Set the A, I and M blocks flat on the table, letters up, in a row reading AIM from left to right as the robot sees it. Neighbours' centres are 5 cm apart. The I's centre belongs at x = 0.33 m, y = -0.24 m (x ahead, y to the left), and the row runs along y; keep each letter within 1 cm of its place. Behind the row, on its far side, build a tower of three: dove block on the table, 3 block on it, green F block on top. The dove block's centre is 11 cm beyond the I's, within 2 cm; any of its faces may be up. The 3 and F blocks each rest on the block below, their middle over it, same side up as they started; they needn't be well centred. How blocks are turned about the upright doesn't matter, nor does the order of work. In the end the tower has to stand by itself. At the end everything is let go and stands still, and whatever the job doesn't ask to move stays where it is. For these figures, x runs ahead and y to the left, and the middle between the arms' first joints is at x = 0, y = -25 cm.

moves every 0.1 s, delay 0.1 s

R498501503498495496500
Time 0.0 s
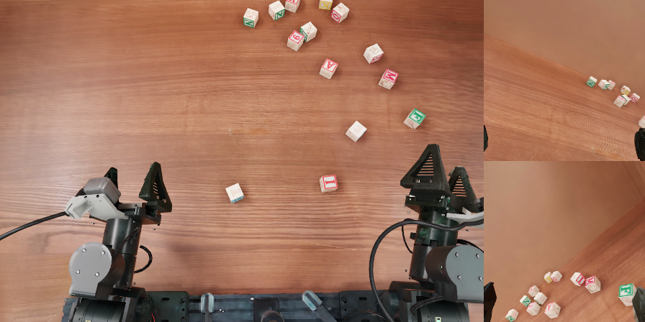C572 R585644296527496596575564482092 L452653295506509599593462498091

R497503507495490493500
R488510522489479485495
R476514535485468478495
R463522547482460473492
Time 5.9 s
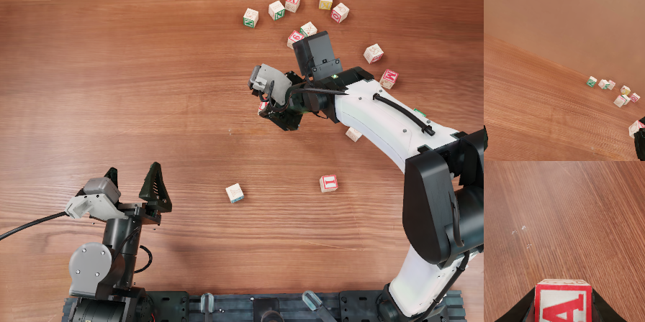C572 R507679334444580523535498594030 L452653295506509599593462498091

R455521452498502498500
R468540461496504496500
R488539480496506496500
R502536493496506495500
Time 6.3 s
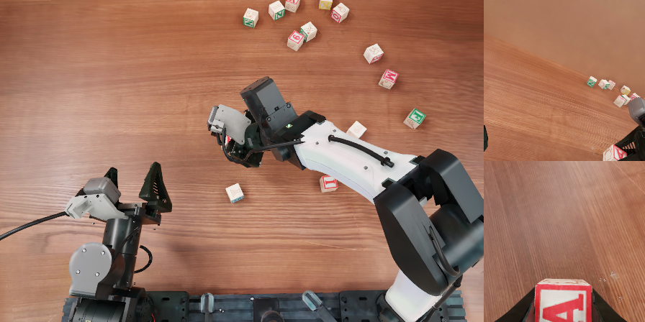C572 R489686317442579519531499595030 L452653295506509599593462498091

R507523499498505495500
R505510502500504497500
R504505502501502498500
R504505501
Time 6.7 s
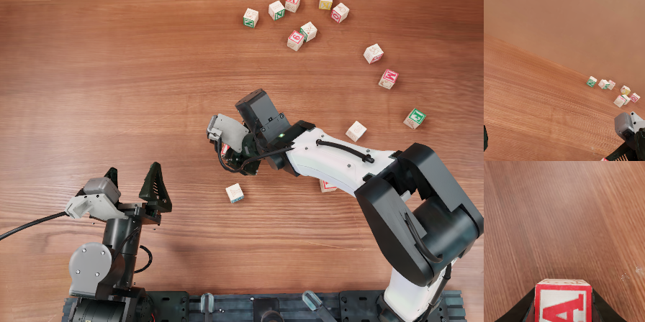C572 R490692316445581519534501594030 L452653295506509599593462498091

R504505500
R504505500
R504504500
R502503500
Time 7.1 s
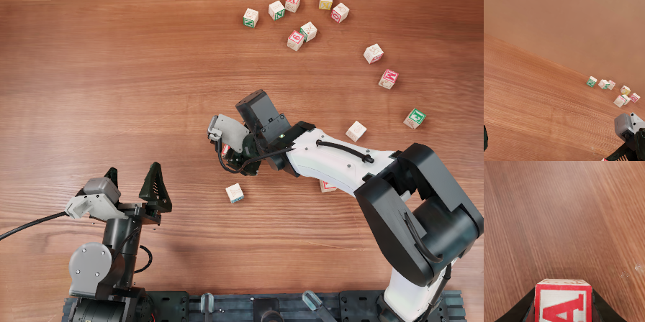C572 R490693316445582519535501594030 L452653295506509599593462498091

R501502500
hold
hold
hold
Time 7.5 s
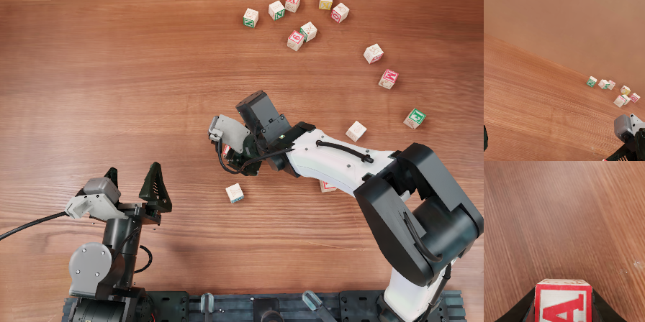C572 R491693316446582520535500594030 L452653295506509599593462498091

R500501500500500500516
R500502499500500500516
R500502499500500500521
R500502499499500499512
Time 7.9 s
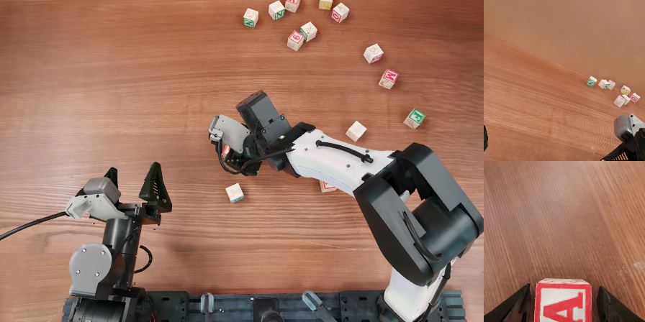C572 R491694316446582520535500594047 L452653295506509599593462498091

R496472506503500502506
R493442512507500506500
R510429507508504506500
R526421502509509508500
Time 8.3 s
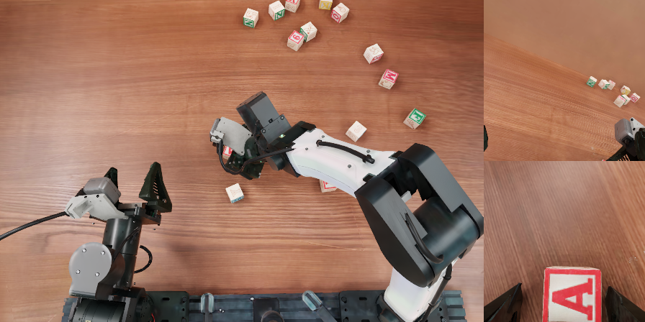C572 R492692314448584518535502593056 L452653295506509599593462498091

R550441489504521504500
R572472479496533499500
R580493474490542496500
R581496476489548496500
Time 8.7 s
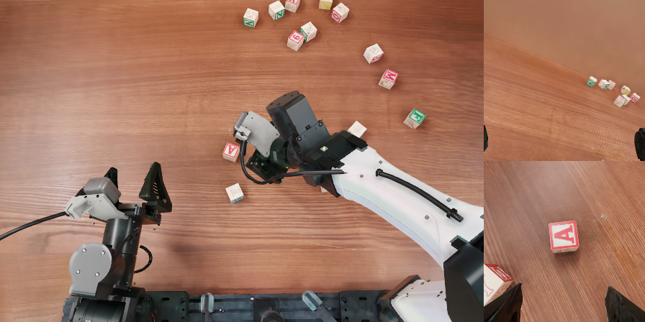C572 R507677308452583529552501585056 L452653295506509599593462498091

R577492481491552497500
R574490485493554497500
R568493488494554497505
R563496489494554497505
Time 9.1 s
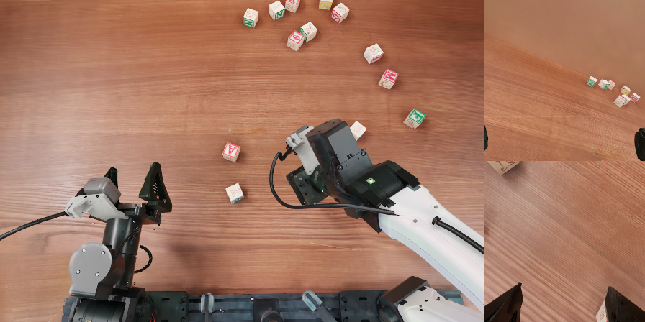C572 R531677298475590535586504551057 L452653295506509599593462498091

R548507493495542496500
R534516496496530496500
R521512499497518497500
R513506501499511498500
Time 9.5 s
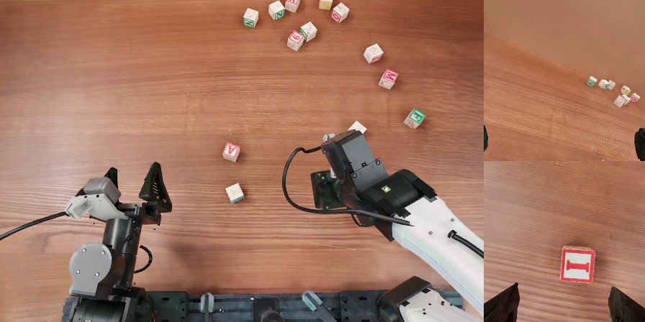C572 R544681294493594534599502515060 L452653295506509599593462498091

R508499503501507499500
R507497503502505499500
R506497503502504499500
R506497503501503499500
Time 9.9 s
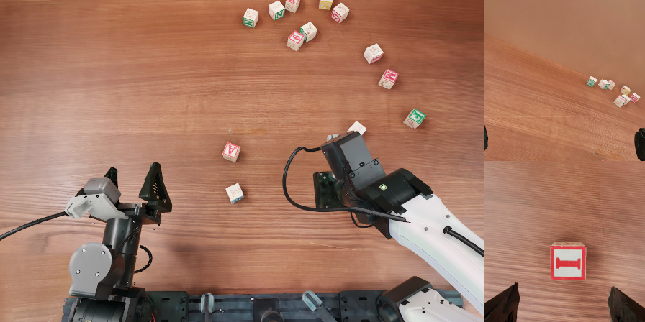C572 R546682294496594533600501510060 L452653295506509599593462498091

R505497502
R503497502
R501497501
R500497501
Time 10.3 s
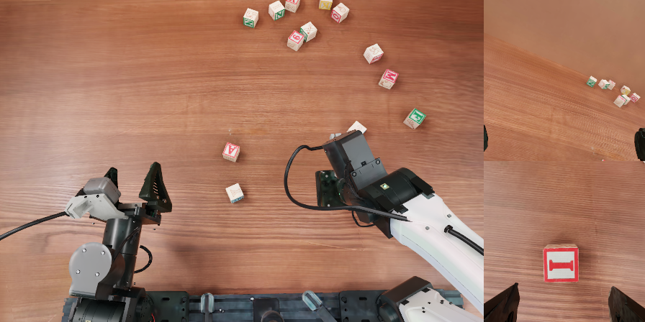C572 R547682295498594533600500508060 L452653295506509599593462498091

R500497501
R499497501
R499497502
R499497502
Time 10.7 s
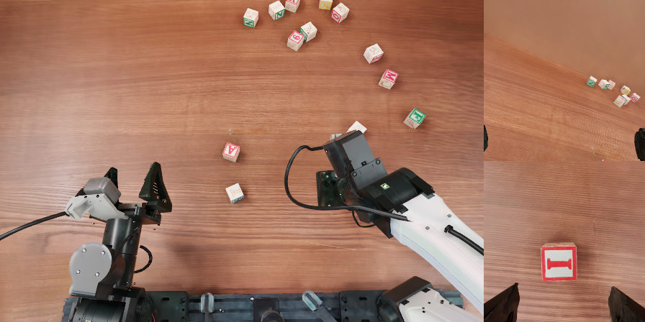C572 R547682295498594533600499507060 L452653295506509599593462498091

R499497502
R499497502
R499497502
R499498501
R498498501
R499498501
R499499501
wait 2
R498515505500497500500
R496530510501494500500
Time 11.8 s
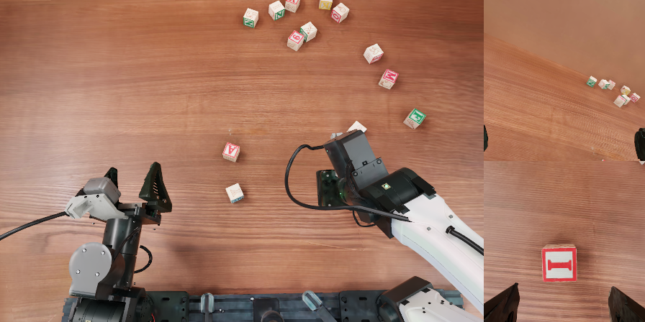C572 R547681296497594535600500507060 L452653295506509599593462498091

R498541507498495499500
R502550494492495497500
R503536490492497498500
R503524488494497498500
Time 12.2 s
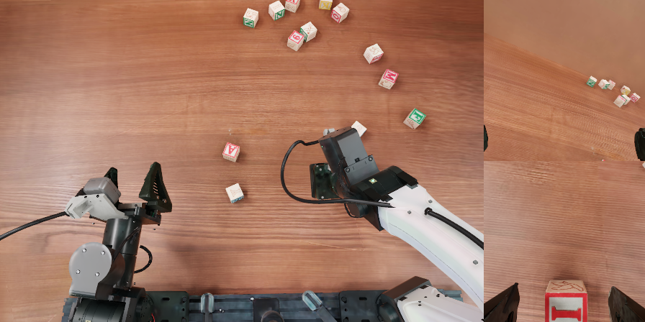C572 R545689301495592538599501510060 L452653295506509599593462498091

R502516488495498499495
R502515489495498499495
R502515489495498499492
R502515489495498499492
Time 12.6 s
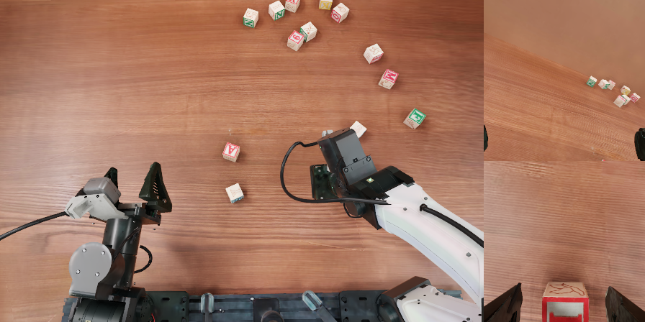C572 R545691301496593537599500511055 L452653295506509599593462498091

R502513490496499499492
R501507495498499500492
R500503498499499500492
R499501500500500500492
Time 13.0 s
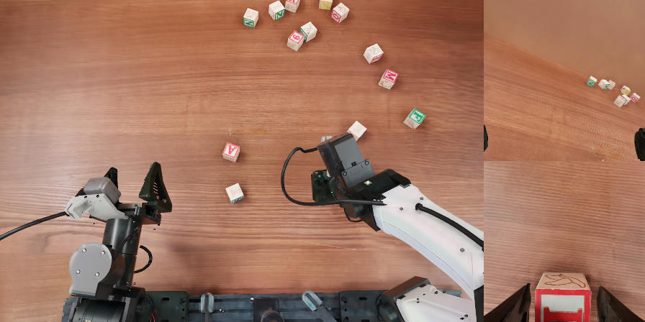C572 R546694299496594534599500512043 L452653295506509599593462498091

R500501500500500500492
R500501500500500500492
R499483502503500501492
R497464504505500502492
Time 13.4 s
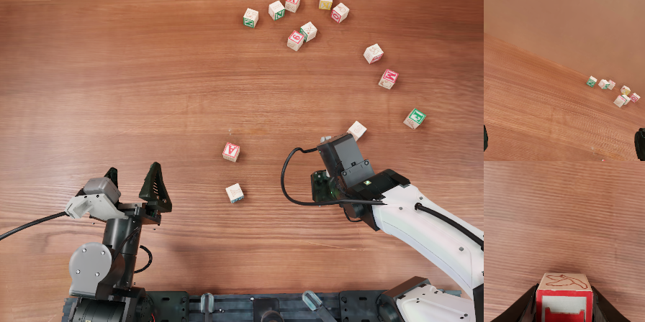C572 R546694298496594534599500512031 L452654295506509599593462498091

R485457510503490501492
R469454522504479502495
R454465528503464502495
R445480526502452501506
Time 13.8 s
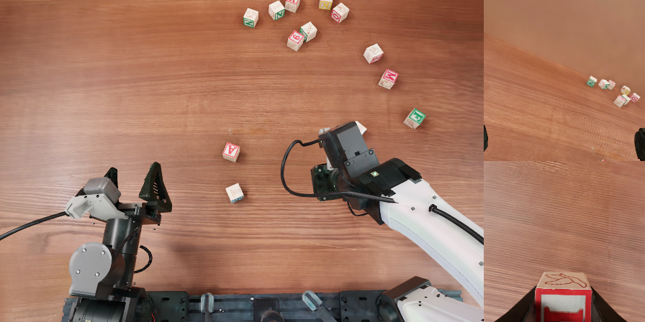C572 R543684301493594533598500522030 L452654295506509599593462498091

R439491525501444500500
R436494524502440500500
R431498526503440501500
R428501525503441502500
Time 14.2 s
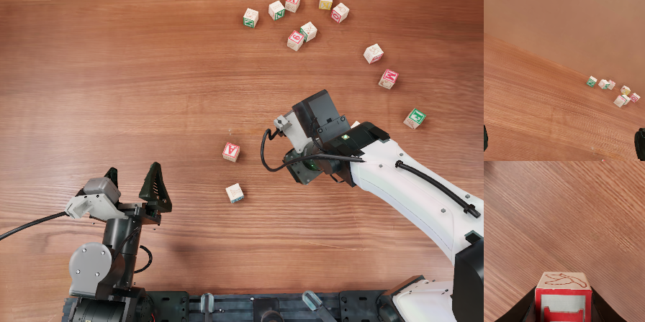C572 R526684310479595523574500567030 L452654295506509599593462498091

R435512519503456502500
R444521513503471503500
R463519505502484503500
R476514503501492502500
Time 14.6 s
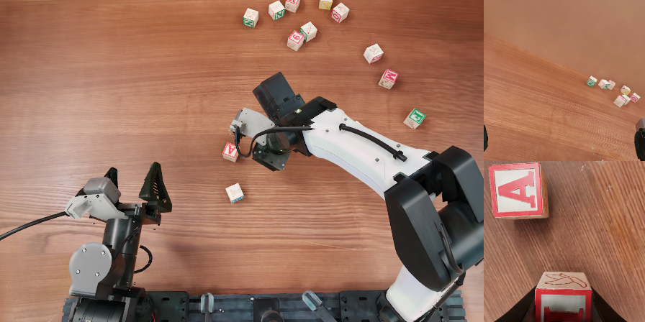C572 R508692315471595512541501591030 L452654295506509599593462498091

R485502503502496503500
R488498502501497502500
R491499500500497501500
R491498500
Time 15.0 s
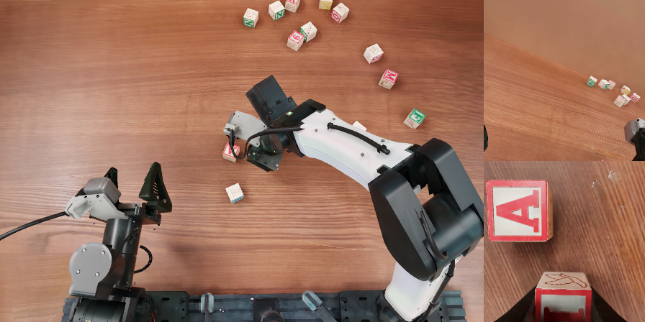C572 R506694316470594513538500593030 L452654295506509599593462498091

R491498500
R491499499
R493498499
R495498499
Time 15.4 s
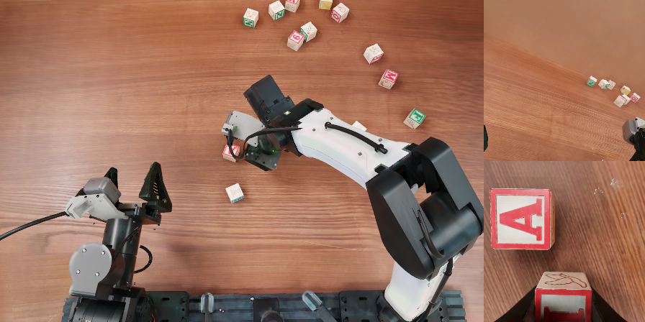C572 R505694316469594512536500593030 L452654295506509599593462498091

R497498500
R499499501
R499499501
hold
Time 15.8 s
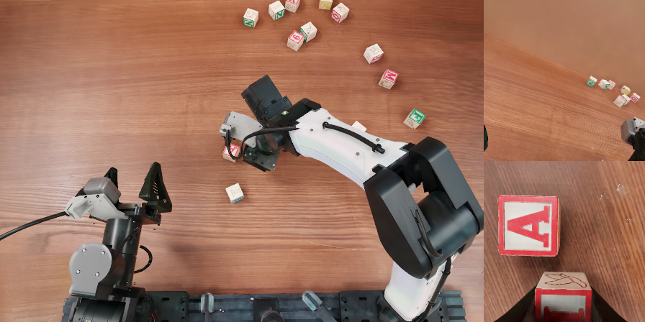C572 R504694316469594511535500594030 L452654295506509599593462498091

hold
R500499500500500501516
R500500500500500500516
R500500500500500500521
R501500501501501500512
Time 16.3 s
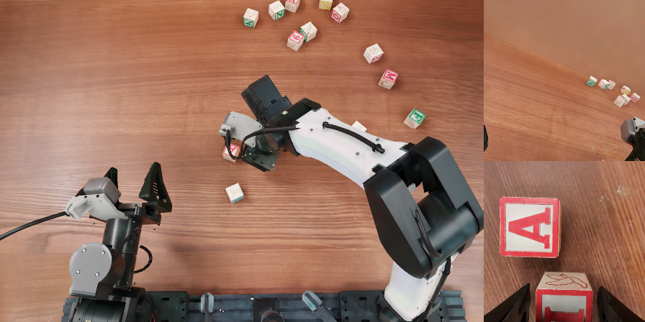C572 R504694316468594511535501594048 L452654295506509599593462498091

R496473507505501503506
R492446513508501506500
R501424515509501506500
R509409516509501506500
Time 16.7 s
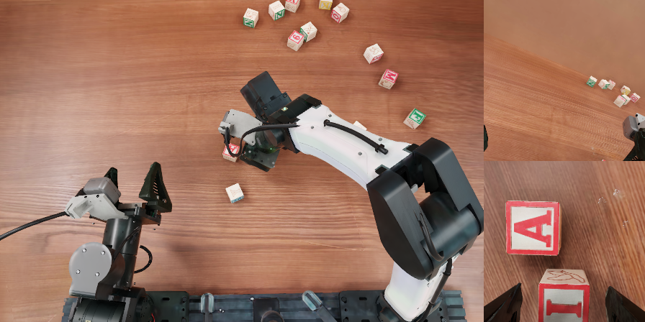C572 R503689316469594511535501594056 L452654295506509599593462498091

R535426522508507505500
R557450531507514504500
R575478533504526501500
R578492531503532501500
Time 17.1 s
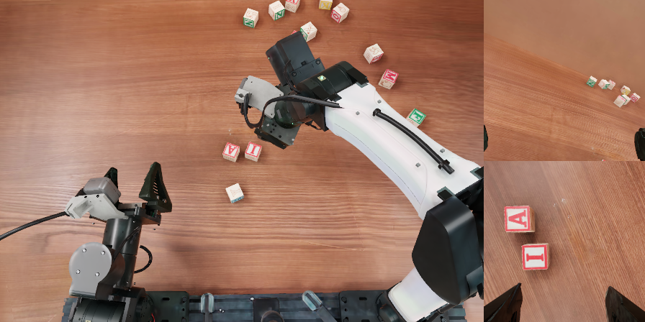C572 R514669324466592519544497590056 L452654295506509599593462498091

R576498529504538502500
R577501529504543502500
R577513528501547501500
R578523526498549501500
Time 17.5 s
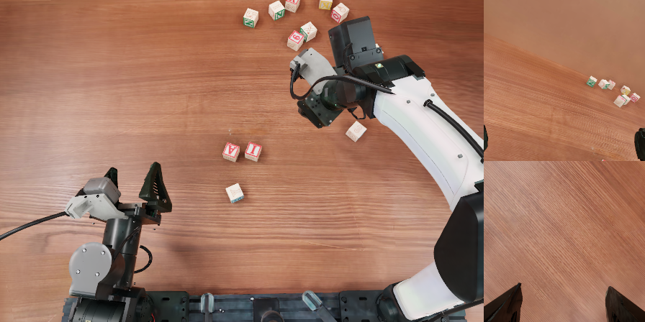C572 R536669336474590534573496568056 L452654295506509599593462498091

R577524525499551501500
R577525524499553502500
R576525521499554502500
R576521522501556502500
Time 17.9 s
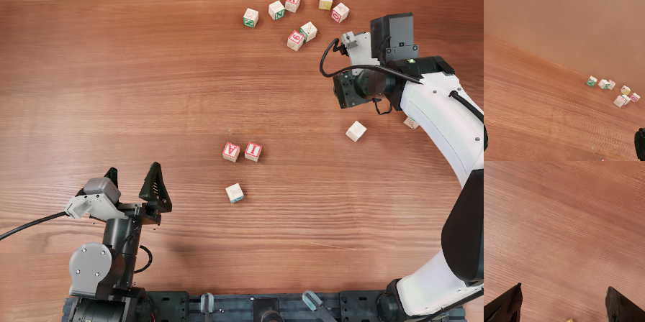C572 R558674347490589545596497526056 L452654295506509599593462498091

R572517523503556502500
R568509526506555502500
R555504522506544501500
R545502516506534500500
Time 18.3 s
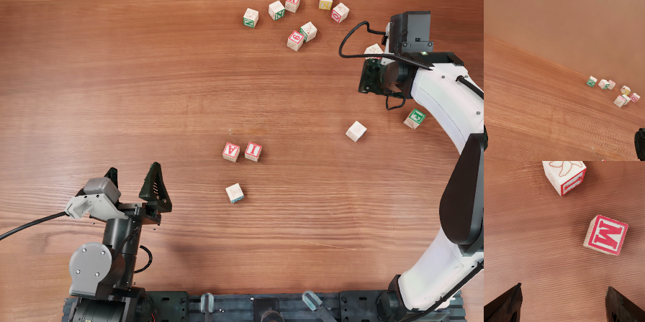C572 R576681354511589545597500476056 L452654295506509599593462498091

R530500509504522499500
R521498504503514498500
R516497503502510497500
R514497501502507497500
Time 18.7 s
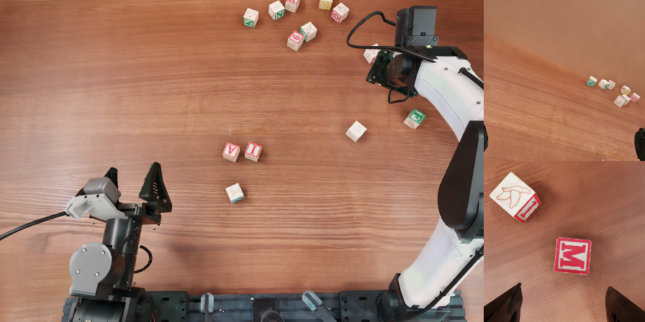C572 R582682357518588544591502459056 L452654295506509599593462498091

R513497501502506497500
R513498500501506498500
R511499500501505498500
R509499500501503498500
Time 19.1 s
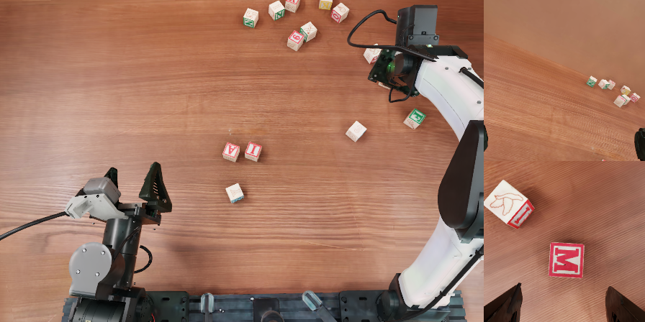C572 R584682357521587544589501455056 L452654295506509599593462498091

R504499500
hold
hold
hold
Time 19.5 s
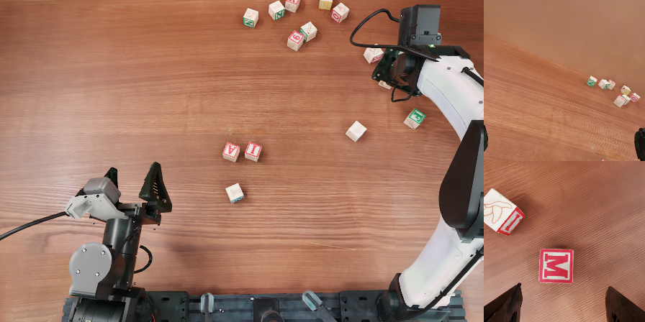C572 R586681358524586544588500453056 L452654295506509599593462498091

hold
R501516507
R503530515
R503539514
R502537511
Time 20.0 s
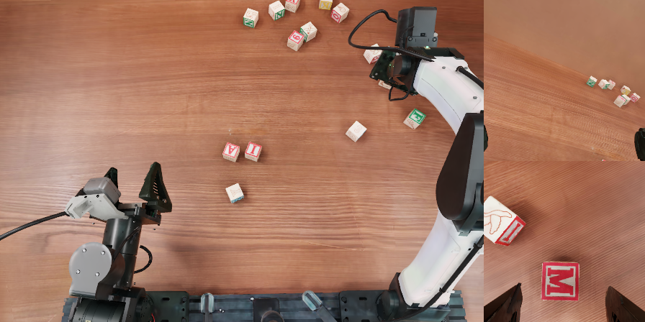C572 R586687361524586545588500453056 L452654295506509599593462498091

R501517509
R500503507
R500496506
R500496506
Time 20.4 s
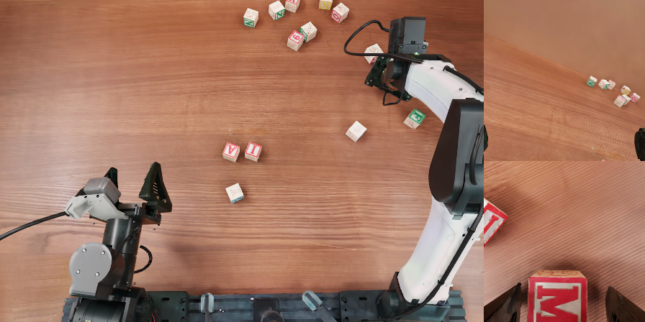C572 R587695362524587543588499453056 L452654295506509599593462498091

R500497505501499501495
R500497504501499501495
R499499503500499501492
R498502501499499501492
